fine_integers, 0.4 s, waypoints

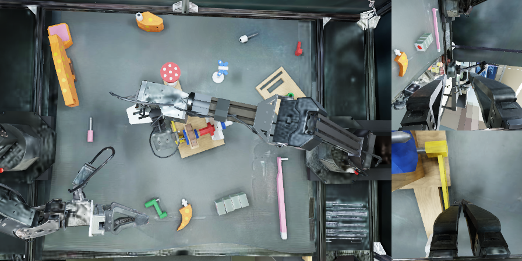R 95 64 30, -14 -10 -99, -28 96 -5, 0. L -148 89 227, 0 -96 -28, 5 -28 96, 36. Camera 10 10 846, 5 -6 -100, 1 -100 6
9516,6375,3041,4204,-29586,1144,0,-14822,8935,22720,18566,472,-405,3566

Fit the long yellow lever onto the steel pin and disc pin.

9511,6314,4754,4176,-29575,1095,0,-14806,8946,22692,18572,486,-422,3646
